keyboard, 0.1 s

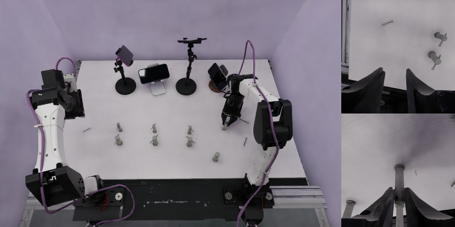R 262 904 506, -1 100 -3, 92 0 -38, 13. L -360 738 447, -11 87 49, 98 0 21, 30. Camera 960, 0 85 52, 100 0 0

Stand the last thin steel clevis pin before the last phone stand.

R> d1 x13
